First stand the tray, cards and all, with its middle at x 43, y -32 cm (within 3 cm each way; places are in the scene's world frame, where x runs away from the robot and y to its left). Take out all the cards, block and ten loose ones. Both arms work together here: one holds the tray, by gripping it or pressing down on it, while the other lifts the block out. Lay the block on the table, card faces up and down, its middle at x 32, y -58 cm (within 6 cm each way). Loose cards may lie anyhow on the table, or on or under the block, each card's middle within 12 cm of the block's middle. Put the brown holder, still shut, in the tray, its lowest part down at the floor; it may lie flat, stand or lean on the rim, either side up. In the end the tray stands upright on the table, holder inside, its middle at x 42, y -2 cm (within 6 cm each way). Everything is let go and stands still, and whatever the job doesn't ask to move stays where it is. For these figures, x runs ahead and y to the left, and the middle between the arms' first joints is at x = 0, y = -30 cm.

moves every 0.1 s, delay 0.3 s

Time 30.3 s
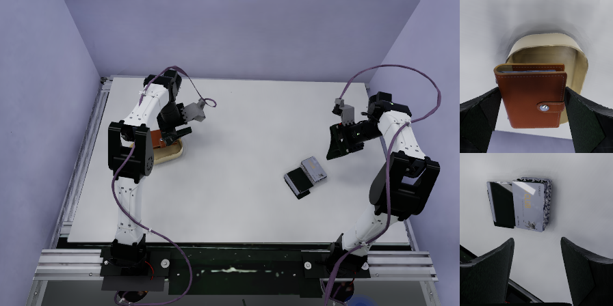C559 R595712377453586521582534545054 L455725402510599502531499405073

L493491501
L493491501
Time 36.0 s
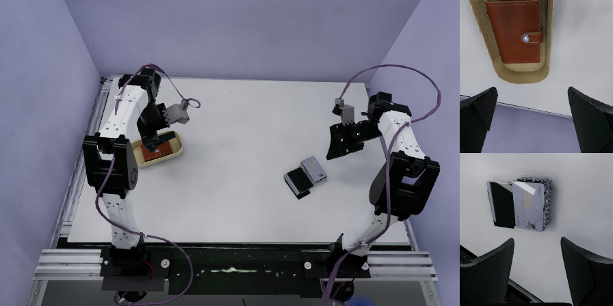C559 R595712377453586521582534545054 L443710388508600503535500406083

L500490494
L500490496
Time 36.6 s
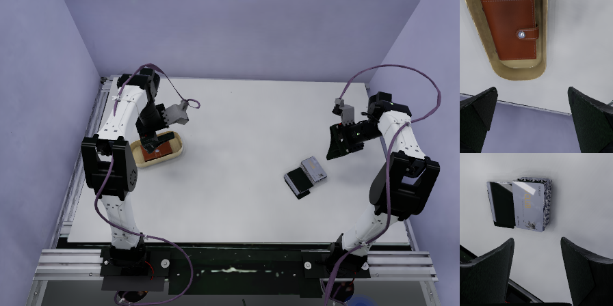C559 R595712377453586521582534545054 L443708387508600503535500406083

L500501502
L500501502
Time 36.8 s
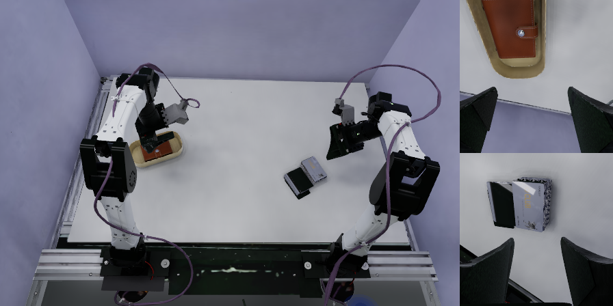C559 R595712377453586521582534545054 L443707386509600503535500406083

L500501502
L500501502
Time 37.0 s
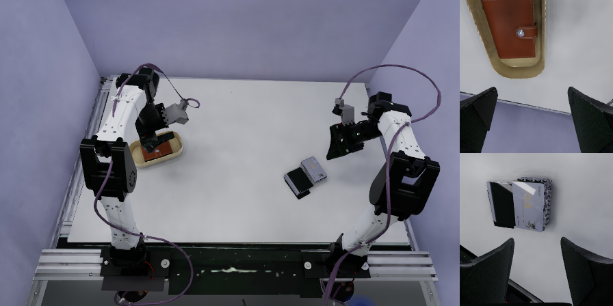C559 R595712377453586521582534545054 L443707386509600503535500406083

L500501502
L500501502
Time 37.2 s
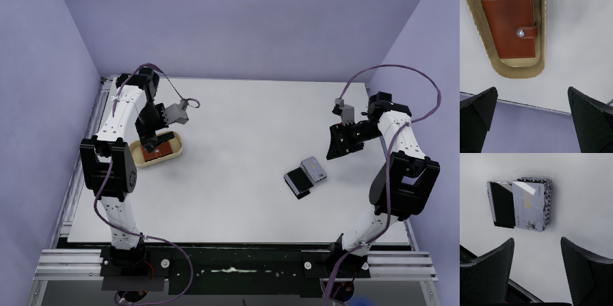C559 R595712377453586521582534545054 L443707386509600503535500406083

L500501502
L500501502
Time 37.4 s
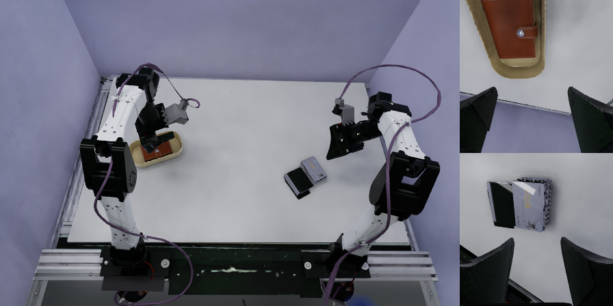C559 R595712377453586521582534545054 L443707386509600503535500406083

hold
hold
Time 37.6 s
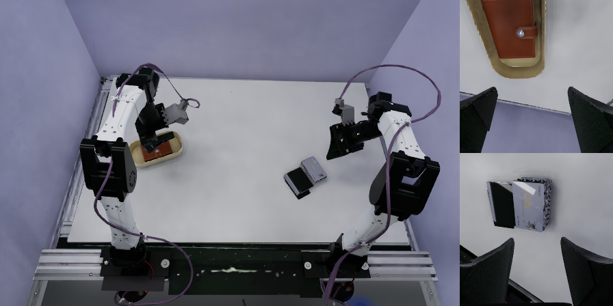C559 R595712377453586521582534545054 L443707386509600503535500406083

hold
hold
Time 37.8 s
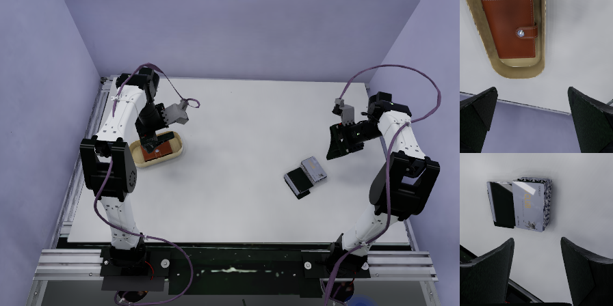C559 R595712377453586521582534545054 L443707386509600503535500406083

hold
hold
